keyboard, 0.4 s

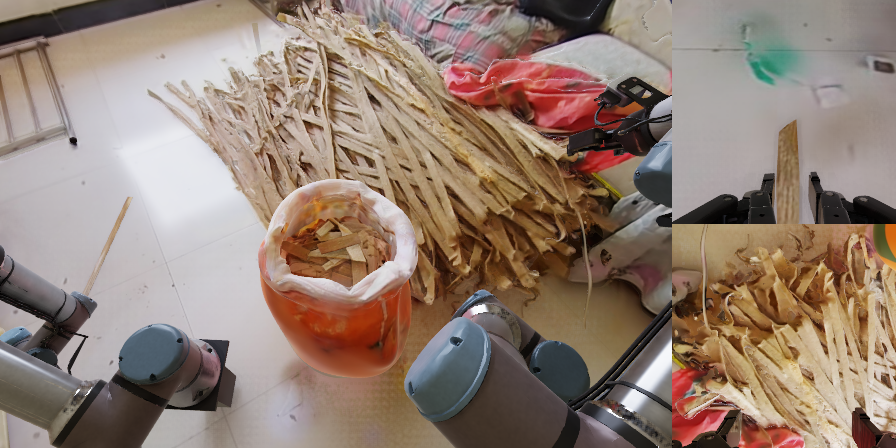R 516 521 506, 2 86 51, -100 1 1, 88. L -733 1235 98, 29 82 -50, -86 0 -50, 30. Camera 1265, 2 85 53, 100 -2 0

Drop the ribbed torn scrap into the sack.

L> d1 f1 s2 x1
